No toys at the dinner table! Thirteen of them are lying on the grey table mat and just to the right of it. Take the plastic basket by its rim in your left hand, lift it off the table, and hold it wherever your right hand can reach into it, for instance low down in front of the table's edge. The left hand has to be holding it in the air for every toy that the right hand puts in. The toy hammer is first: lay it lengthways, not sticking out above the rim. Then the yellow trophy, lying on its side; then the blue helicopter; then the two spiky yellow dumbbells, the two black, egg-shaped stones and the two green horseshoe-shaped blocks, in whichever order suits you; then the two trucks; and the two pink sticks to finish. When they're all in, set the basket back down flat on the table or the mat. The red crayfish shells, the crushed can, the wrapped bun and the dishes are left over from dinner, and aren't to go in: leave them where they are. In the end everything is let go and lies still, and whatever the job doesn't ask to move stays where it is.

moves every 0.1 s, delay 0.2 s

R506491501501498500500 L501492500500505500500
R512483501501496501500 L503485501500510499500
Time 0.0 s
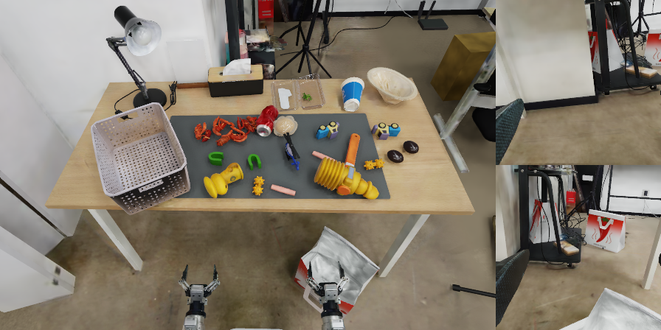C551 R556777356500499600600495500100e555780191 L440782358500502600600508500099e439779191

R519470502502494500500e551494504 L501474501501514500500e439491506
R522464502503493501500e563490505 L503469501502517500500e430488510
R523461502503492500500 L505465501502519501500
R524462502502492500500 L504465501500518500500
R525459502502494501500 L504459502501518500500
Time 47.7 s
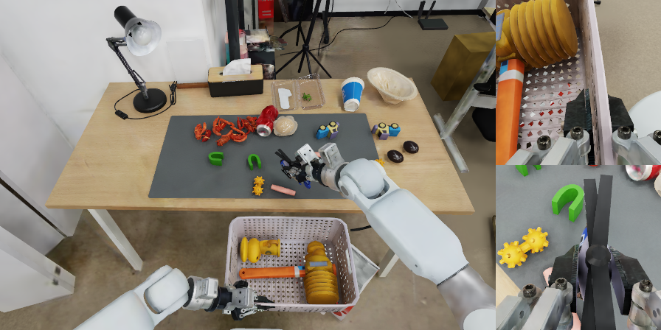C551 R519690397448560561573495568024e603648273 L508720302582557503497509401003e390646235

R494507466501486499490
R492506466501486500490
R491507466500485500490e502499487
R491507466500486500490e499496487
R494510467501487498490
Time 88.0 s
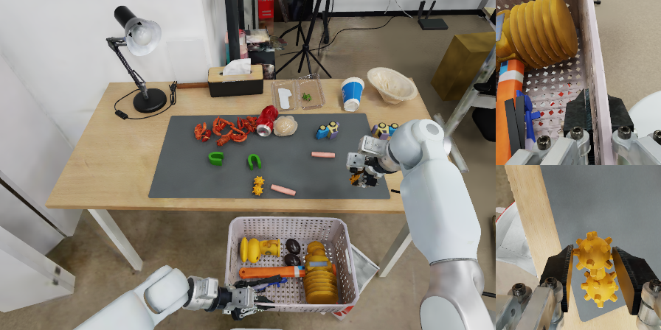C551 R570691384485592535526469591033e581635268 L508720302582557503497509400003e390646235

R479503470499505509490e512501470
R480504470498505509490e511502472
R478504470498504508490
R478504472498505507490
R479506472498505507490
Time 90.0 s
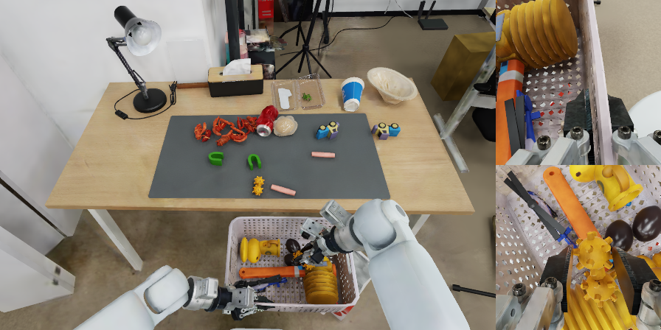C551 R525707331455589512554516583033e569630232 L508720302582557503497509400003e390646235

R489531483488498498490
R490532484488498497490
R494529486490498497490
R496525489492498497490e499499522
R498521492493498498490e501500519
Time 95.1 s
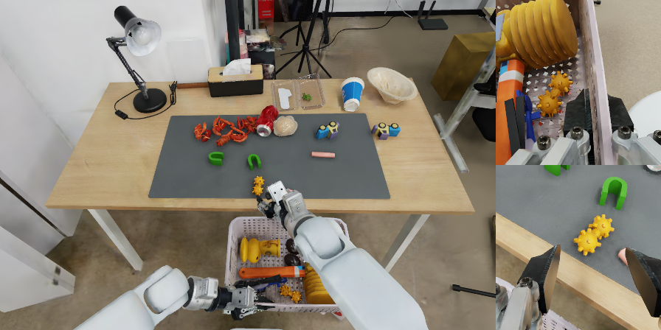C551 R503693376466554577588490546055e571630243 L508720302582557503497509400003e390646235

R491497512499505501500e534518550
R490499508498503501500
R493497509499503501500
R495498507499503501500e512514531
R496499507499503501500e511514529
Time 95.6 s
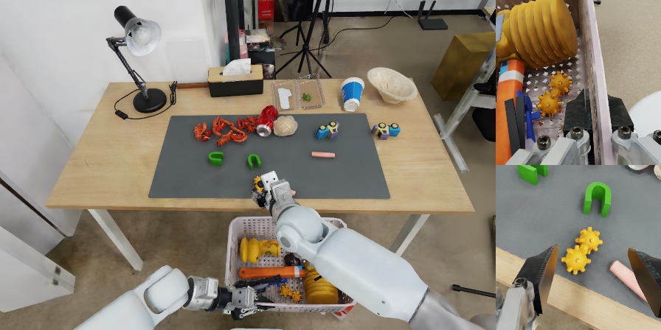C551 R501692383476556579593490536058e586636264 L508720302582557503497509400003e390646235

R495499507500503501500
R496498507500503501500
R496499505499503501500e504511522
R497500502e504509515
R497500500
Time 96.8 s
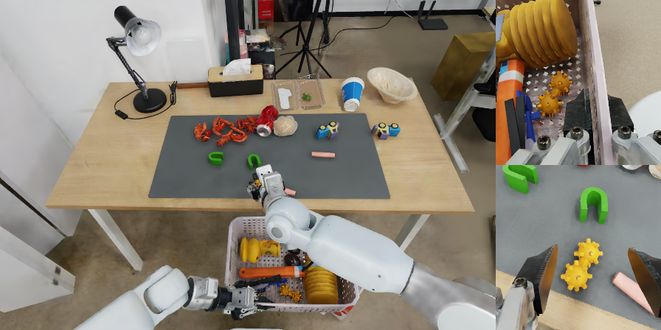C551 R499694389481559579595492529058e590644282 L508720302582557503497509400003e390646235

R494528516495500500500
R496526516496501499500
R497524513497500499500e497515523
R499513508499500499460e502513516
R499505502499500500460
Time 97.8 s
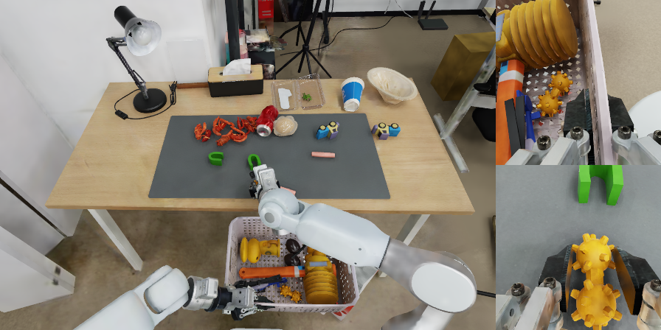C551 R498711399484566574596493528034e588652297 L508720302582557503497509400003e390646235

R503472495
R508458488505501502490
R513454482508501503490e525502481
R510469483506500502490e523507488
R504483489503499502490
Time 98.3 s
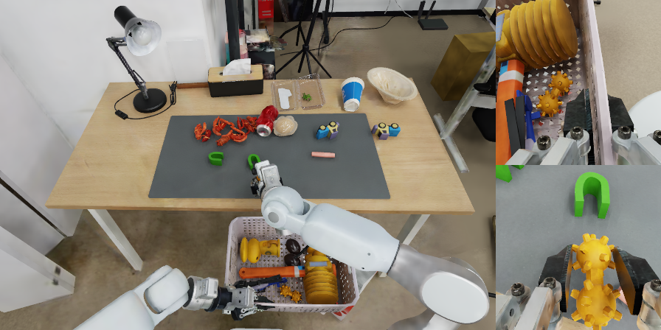C551 R499702396483564575596493528034e589650294 L508720302582557503497509400003e390646235

R502494495
R501496498
hold
hold
hold
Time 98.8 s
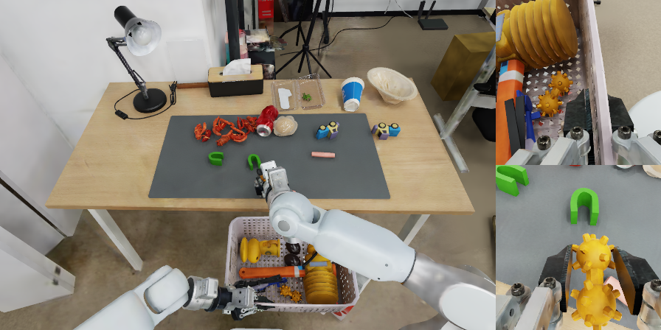C551 R502693391481559579596494527034e597653289 L508720302582557503497509400003e390646235

R501500485501494502490
R501501470501489504490
R503501470500490504490
R500503469500489504490
R500504467499488505490
R500506465498488506490
R499506465497488506490
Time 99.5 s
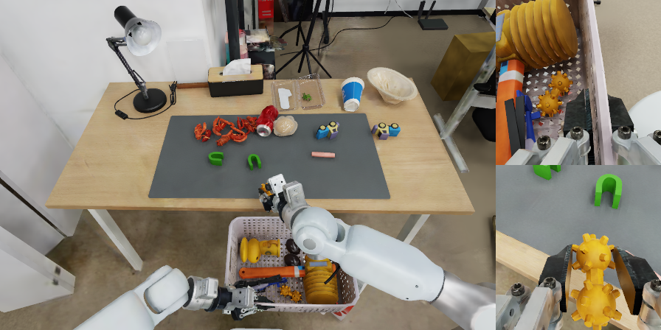C551 R502693380466557575591499542034e609659284 L508720302582557503497509400003e390646235

R498510465496488505490
R498512467495489504490e517515481
R497516468493490503490e512510482
R497516470492490503490
R495519471491490503490
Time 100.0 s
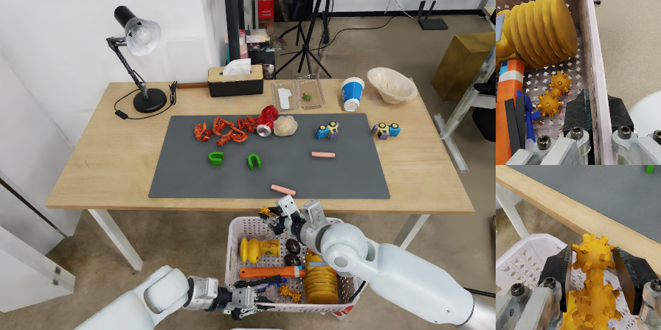C551 R501698360444557559578512562034e622671274 L508720302582557503497509400003e390646235

R495521473490490502490
R494524474490490501490e492474473
R499527479491492499490
R499532482491492498490
R498533484491492498490
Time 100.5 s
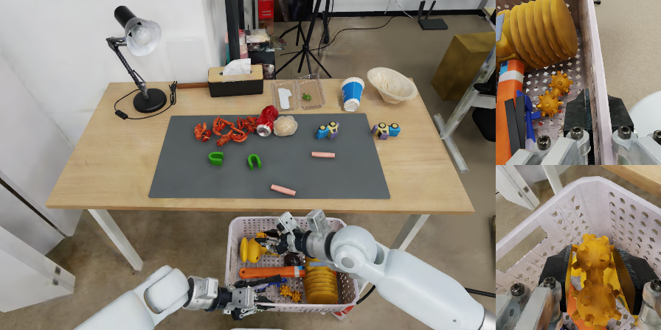C551 R497708345432563537563527573034e623669266 L508720302582557503497509400003e390646235

R498533485491492498490
R499530488492493498490e487484505
R499526492494495498490e486485506
R500520496496496498490
R500513497497498499490
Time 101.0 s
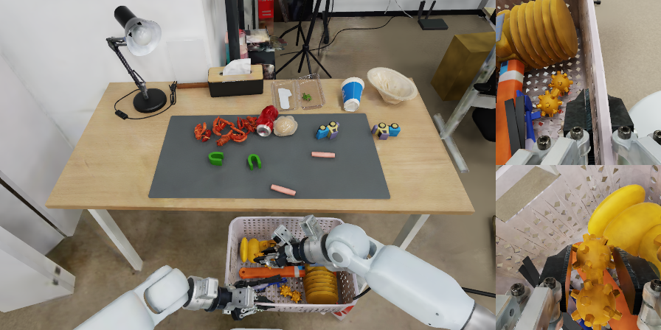C551 R496723336429569517553536577034e617660265 L508720302582557503497509400003e390646235

R500512498497498499490e487485500
R499511497497498499490e482480498
R502511500498499498490
R501508500
R500508500499498500490e484485499
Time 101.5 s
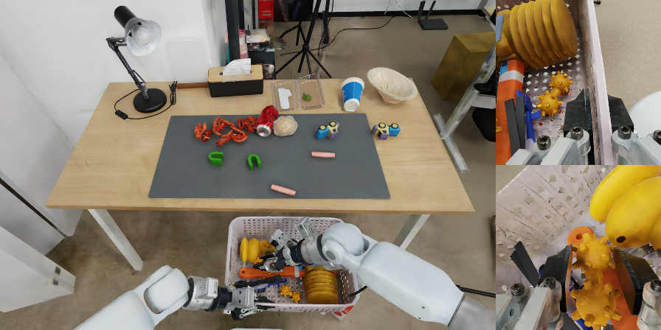C551 R495730334430571509550539577034e612654267 L508720302582557503497509400003e390646235

R500509498498498499490e479480498
R502509501
R501505501499499500490
R500503499499499500514e488490499
R500501501500500500512e488490497
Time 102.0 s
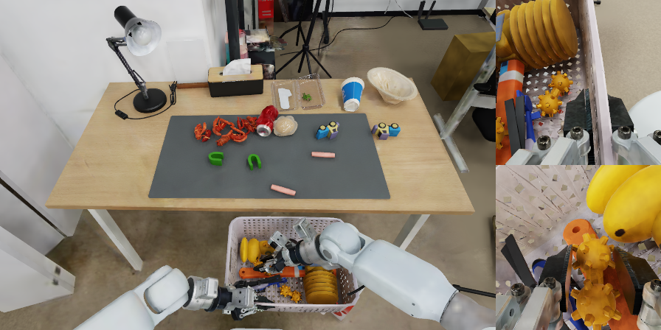C551 R495733334431572507549540578034e606649267 L508720302582557503497509400003e390646235

R501500501500500499510
hold
hold
hold
hold
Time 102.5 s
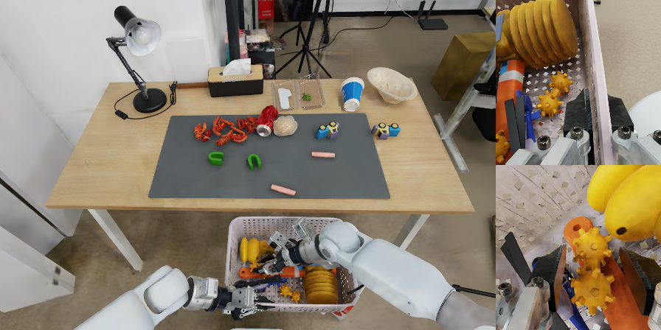C551 R495734333431572505548540578045e603647266 L508720302582557503497509400003e390646235

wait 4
R504486506503502503500
R507472511505504505500
R510456517509507506500e503496464
R513448521513509505500e499493456
R509448528514512504500
R504451533512514503500
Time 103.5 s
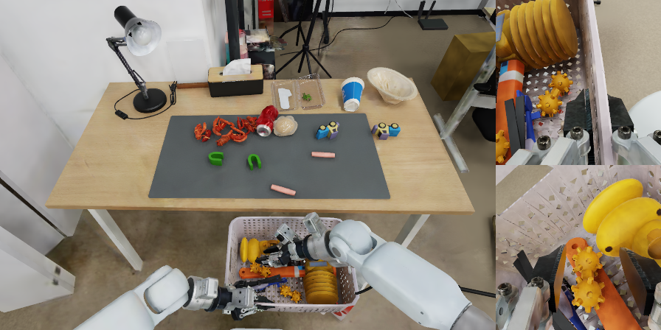C551 R498721339427567517551536578045e604646258 L508720302582557503497509400003e390646235

R499456537510515501500
R495457540509515501500e469479488
R495470537507512500500e470481497
R497480534506511498500
R497485532504510498500
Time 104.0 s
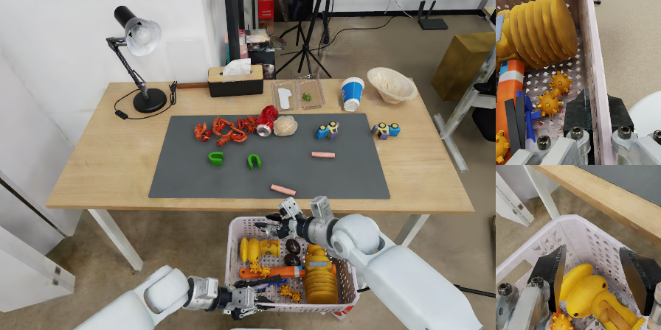C551 R499698357433558547569525568045e596639247 L508720302582557503497509400003e390646235

R496488533504509497509
R497492536503509497509e487494521
R497494533502509497506e492498525
R496495533502508497508
R495496534502508496507
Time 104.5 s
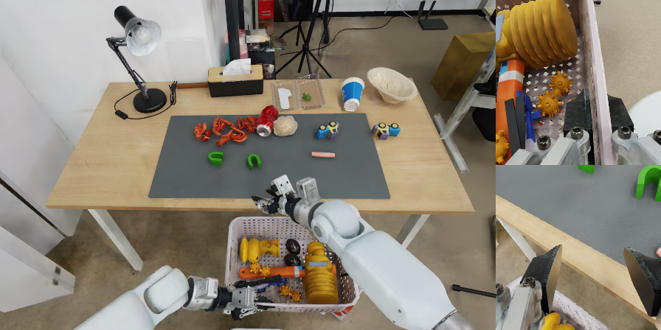C551 R498692375446557562582516555052e585634253 L508720302582557503497509400003e390646235

R496497533502508496505e507510541
R495497532501507497508
R495498533501507496507
R496500530500507496505
R496500519500504498500e499509525
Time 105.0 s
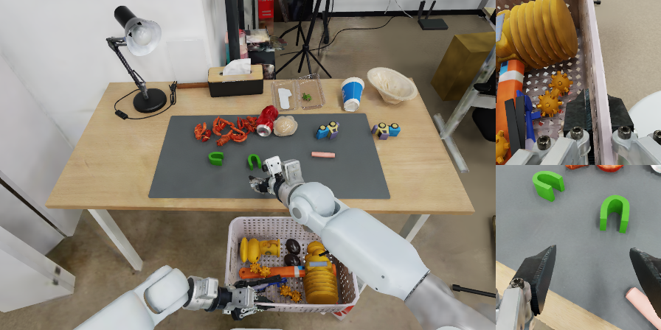C551 R498691391460558571590508544061e585636269 L508720302582557503497509400003e390646235

R497499515500503499506
R499500515500503499506
R498500515500503498505e499508520
R499501512500503498500e504512522
R497500509
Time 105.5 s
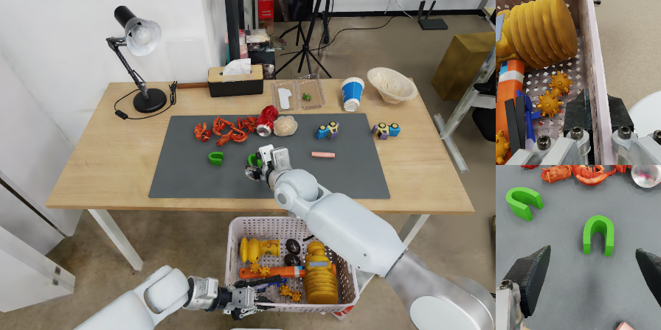C551 R497691403471560575594502535070e581639281 L508720302582557503497509400003e390646235

R499499507500502500500
R500500507
R499501507500502499500e505511517
R500501507e507515520
R497500504
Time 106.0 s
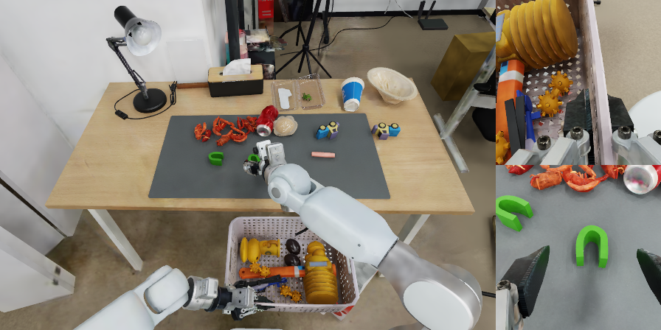C551 R497691408475560576595500531071e580642287 L508720302582557503497509400003e390646235

R499498502
hold
hold
hold
hold
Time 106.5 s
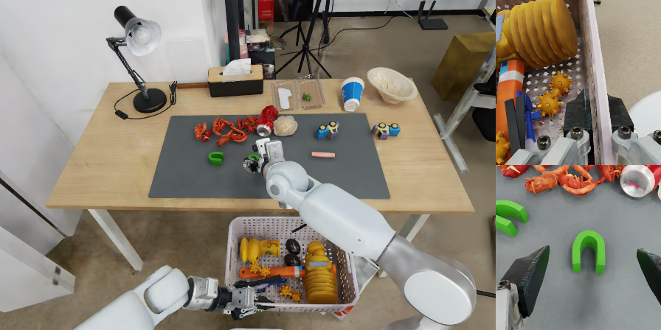C551 R496691410476560576595500530071e582645293 L508720302582557503497509400003e390646235

hold
R498514506497501499500
R496527513495501499500
R496530513494501499500e495517526
R497528513495501499500e499521528
R493527514495501500500
R494527513495500499500
R495523511496500499500e496517520
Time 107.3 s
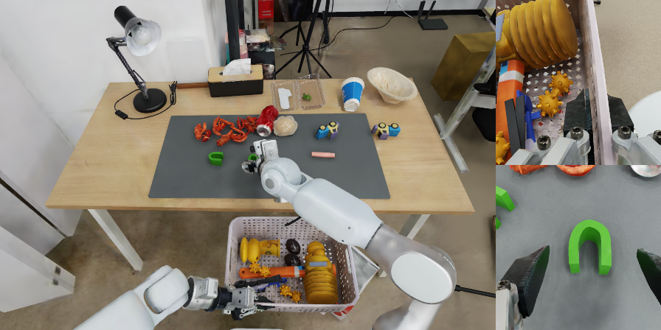C551 R495704416478566571596501529071e579651301 L508720302582557503497509400003e390646235

R499513507498501500460e501514514
R498505501499500501460
R500497500501500500460
R500498501501500500460
R500499500500500500460
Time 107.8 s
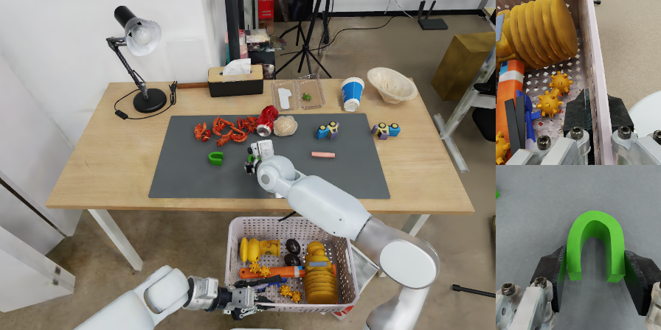C551 R493712419479570568596502528041e577656308 L508720302582557503497509400003e390646235

R500499500500500500460
R500499500500500500460
R501485497501500500490
R502471495502500501490
R507459487505500502490
R512457480507500502490e526497483
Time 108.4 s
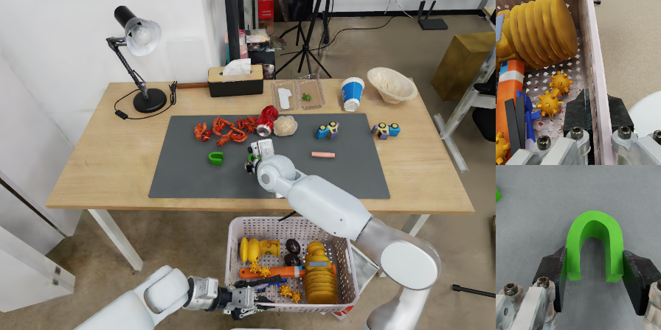C551 R493708418479569569596501529040e578655307 L508720302582557503497509400003e390646235

R508470482505500502490e523502489
R501484488503499502490
R500496494
R500498498
hold
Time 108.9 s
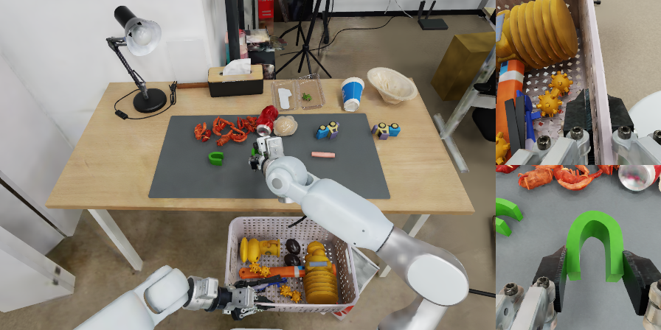C551 R497693412476563574596502529040e586654301 L508720302582557503497509400003e390646235

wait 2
R505501486500496499490
R511503472500491499490
R512503471500490500490
R511506470500490499490
R511506467501490499490
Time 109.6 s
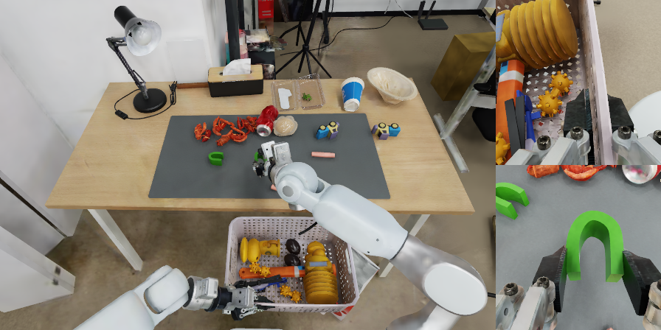C551 R500693405471563572593502536040e594655296 L508720302582557503497509400003e390646235

R511504467501490499490
R510506466500490499490e524504472
R511505466501490499490e523502468
R514506468501491498490
R513507467500492499490
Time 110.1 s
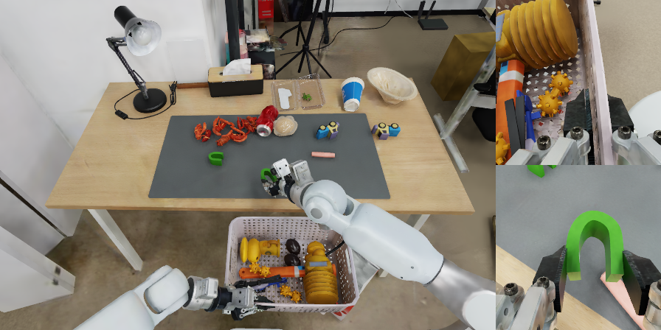C551 R506695389459562567585500553040e608660285 L508720302582557503497509400003e390646235

R512506466501492498490
R513506468501493498490e508492458
R512506467501494498490e506493459
R512505467501495497490
R510505467501495497490
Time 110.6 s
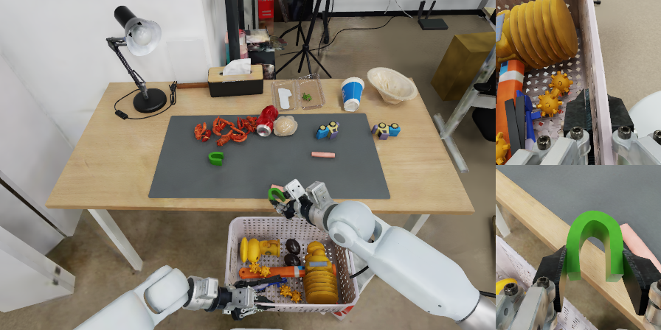C551 R511697372450562561576497565040e616659266 L508720302582557503497509400003e390646235

R509509468501496496490
R509514467501497496490
R508515470501497496490
R509523478500496496490e504505478
R511531485499494495490e506508487
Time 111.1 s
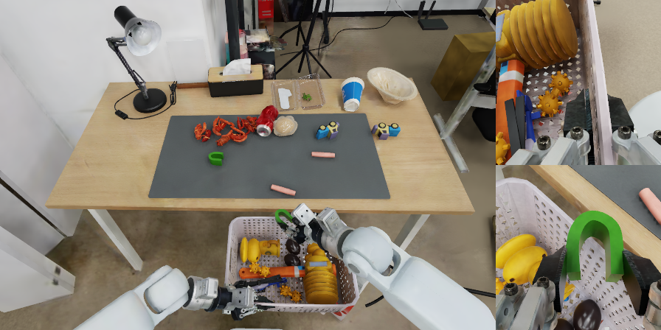C551 R515700357449563559571491570040e619659250 L508720302582557503497509400003e390646235

R511533488499494496490
R510533494498494497490
R508534497498494498490e501502500
R508533500497495498490e495493498
R507523499498497497490
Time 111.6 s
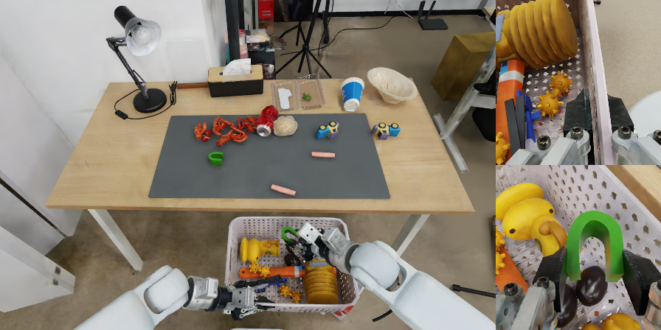C551 R521715350448567553561486578040e623665245 L508720302582557503497509400003e390646235

R505517501498498499490
R504517500498497499490e491488498
R505517501498498499490e486482496
R507514502499499498490
R504511501
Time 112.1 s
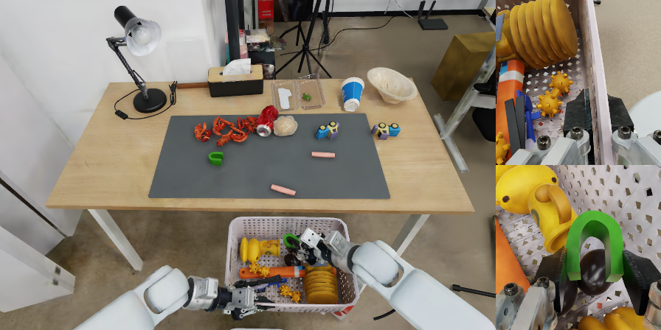C551 R523726350446569548555486582040e620661244 L508720302582557503497509400003e390646235

R503509500499499499490e487485498
R502509500e484482497
R505509501499499499490
R503509500
R502507501499499500490e492492501
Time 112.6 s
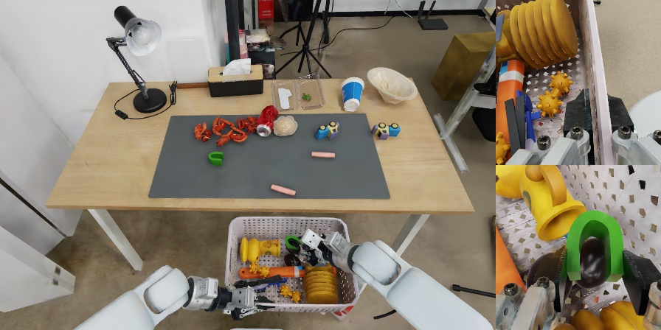C551 R524730350447571546553485583040e615655243 L508720302582557503497509400003e390646235

R501504501500499500514e491491499
R503503501500501499512
R502501500500501499510
hold
hold
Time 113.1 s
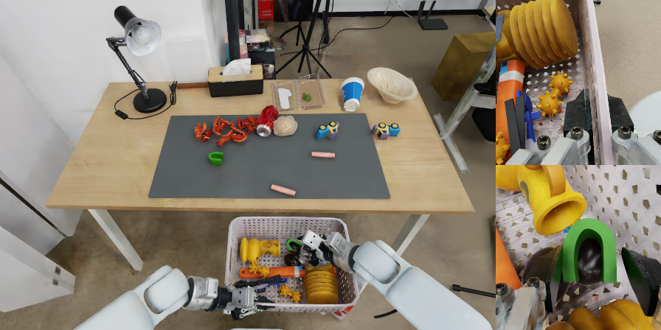C551 R525732351446571546552485584049e613653243 L508720302582557503497509400003e390646235

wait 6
R498484499
R495469498
R494450503504500498500
R495443504506501497500e473480475
R490440512508499499500e472479484
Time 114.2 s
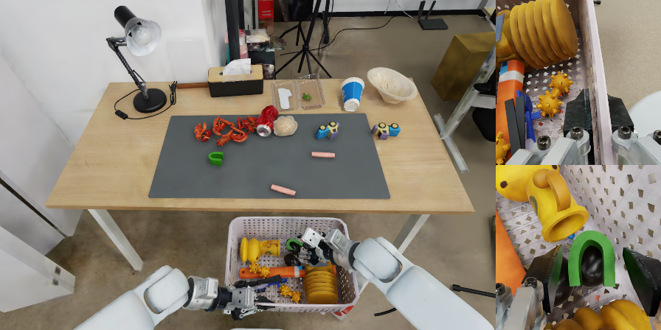C551 R524725349447572545552486584050e611651241 L508720302582557503497509400003e390646235

R487444520508497500500
R481450528507494504500
R476455533506491507500
R477465535504490508500
R478471534503491507500
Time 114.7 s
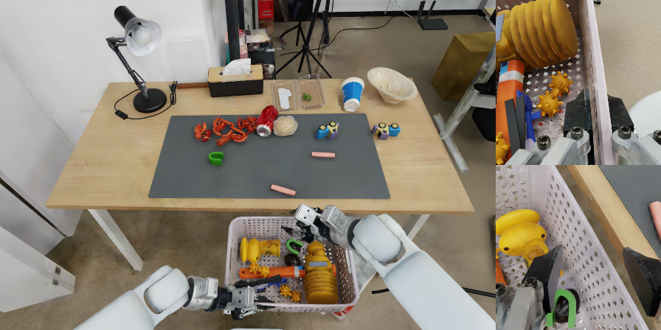C551 R516697357443565550547477585050e601644240 L508720302582557503497509400003e390646235

R480481532502493506500
R480486531502494505500
R481490528501495504500
R480493529500495503506
R479495530500495503506
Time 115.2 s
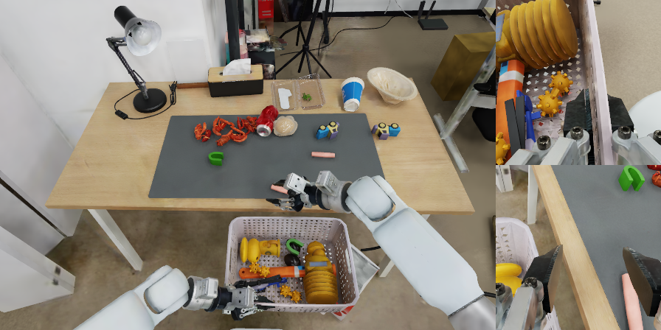C551 R505686373429556543537478590050e597641259 L508720302582557503497509400003e390646235

R480497530500496503500
R480499529500497503505
R479501530500497502500
R479502529499497502500
R479503529499497502505e486511536
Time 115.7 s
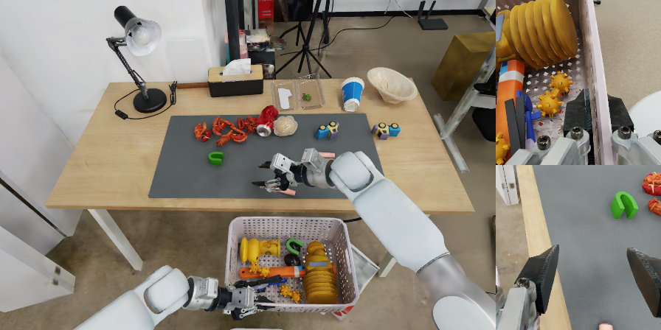C551 R494685388424553538532480593058e589641277 L508720302582557503497509400003e390646235

R480504530e485513536
R480505529500498501500
R480505528499497501505
R480506530499497501500
R481506530
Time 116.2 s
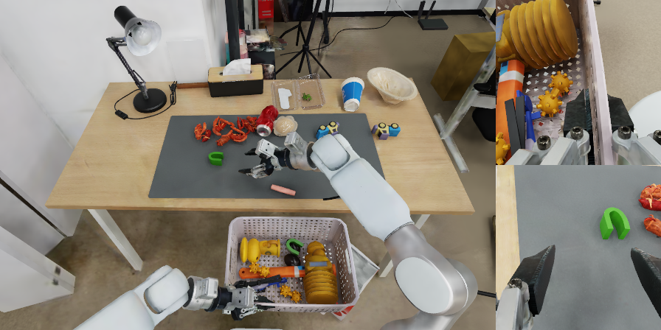C551 R483688402421552533527482594063e580646294 L508720302582557503497509400003e390646235

R483505527500499501500
R486504522499498501500e488520526
R489503519e492520523
R493500512
R494500509500499501505
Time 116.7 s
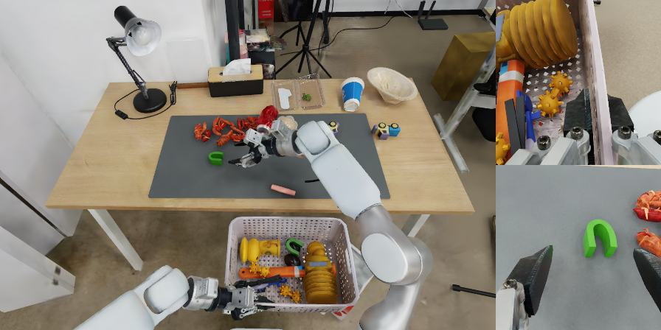C551 R475691414420552529524484596066e570654308 L508720302582557503497509400003e390646235

R495502509500499501505
R495504509
R495502507
R495501506e498512510
R496502506499499500500e499513511
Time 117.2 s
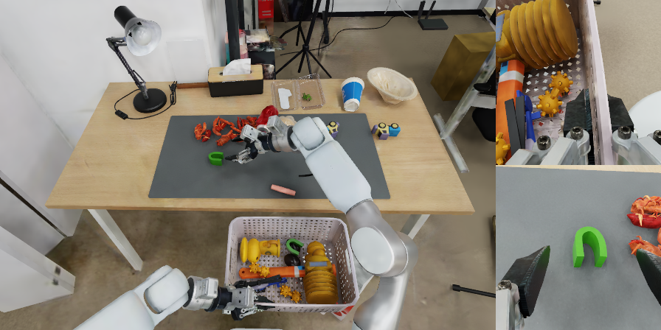C551 R471692419419551529524484596071e567658314 L508720302582557503497509400003e390646235

R497500507
R498500507
R498500503
hold
hold
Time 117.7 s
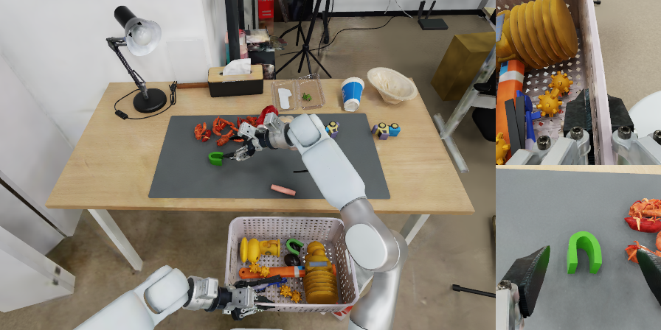C551 R469692421419551527523485596071e565662317 L508720302582557503497509400003e390646235

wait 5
R493514502498499499495
R485526504496499498495
R485528504496499498500
R487524505497500498495
R487525507497500498500e489520513
